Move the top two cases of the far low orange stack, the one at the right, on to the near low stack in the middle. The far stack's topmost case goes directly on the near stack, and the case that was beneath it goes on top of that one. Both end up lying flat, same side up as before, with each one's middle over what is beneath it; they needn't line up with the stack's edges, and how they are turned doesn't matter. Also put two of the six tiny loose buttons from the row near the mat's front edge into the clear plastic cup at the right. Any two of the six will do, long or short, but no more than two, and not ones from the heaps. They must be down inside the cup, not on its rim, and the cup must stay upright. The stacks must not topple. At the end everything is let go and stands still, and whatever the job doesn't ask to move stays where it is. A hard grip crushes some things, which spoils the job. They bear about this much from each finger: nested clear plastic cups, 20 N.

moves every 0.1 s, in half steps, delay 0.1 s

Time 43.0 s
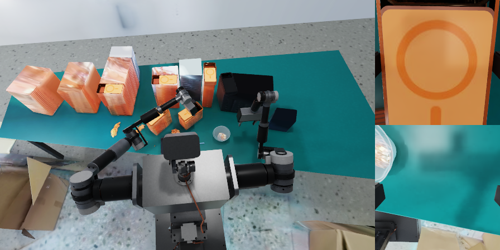C563 R587806399498600500600502508082e602802350 L500821436519597514559500419078e417764373

L502470502
L502470500
L500476502
L500476502
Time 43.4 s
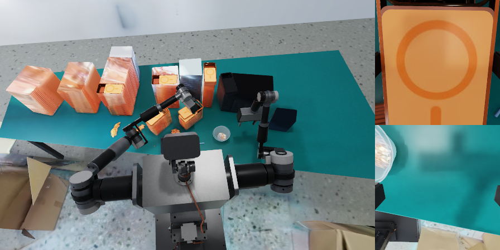C563 R587806399498600500600502508082e602802350 L501815436519597514559500419078e417761374

L500472500
L500470502
L502470502
L502470502
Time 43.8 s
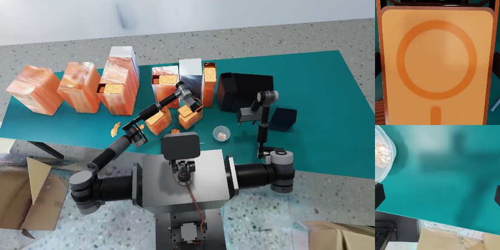C563 R587806399498600500600502508082e602802350 L501810437519597514559500419078e417759375

L500468502
L500476500
L502488500
hold
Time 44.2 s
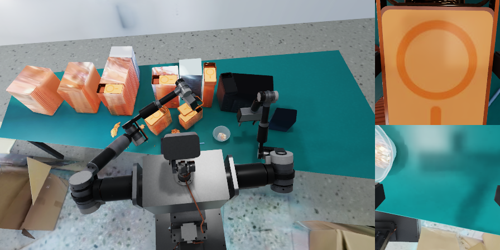C563 R587806399498600500600502508082e602802350 L501805437519597514558500419078e417757376

hold
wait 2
L488502501e490506499
L456506499498496498500e462524497
L416510496496492498500e430546495
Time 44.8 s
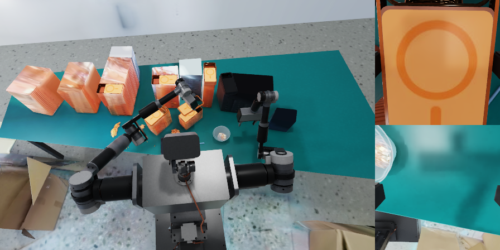C563 R587806399498600500600502508082e602802350 L499804436520597514559500419078e415758376

L378514492496488498500e403560487
L353514486498486498500e383568476
L337512477500486500500e374568465
L338508469502486500500e377560457
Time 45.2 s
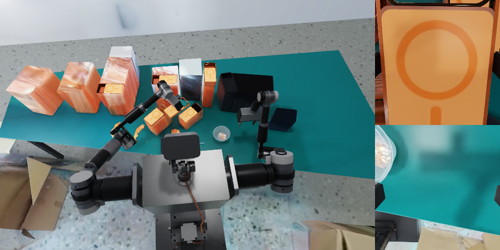C563 R587806399498600500600502508082e602802350 L473805434520597514565497424078e396769373

L354504466502486502500e391548456
L384502468502490504500e416532462
L429500479502494502500e448518474
L473502490e479508489
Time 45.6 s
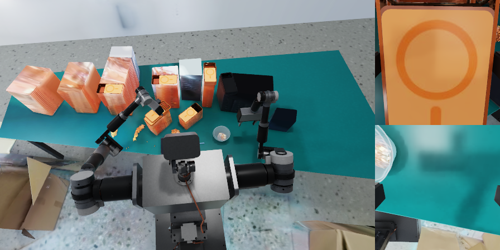C563 R587806399498600500600502508082e602802350 L446806428517597517571500430078e376777365

L494502498
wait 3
L500504500
L500508500
L500510500
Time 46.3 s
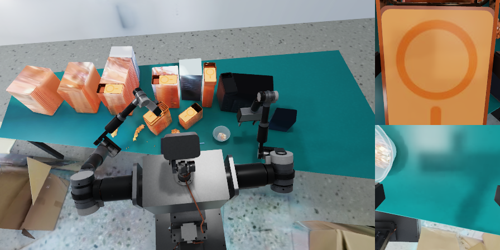C563 R587806399498600500600502508082e602802350 L444806427517597517572500430078e374778364

L500508500
L500508500
L500508498
L500506498
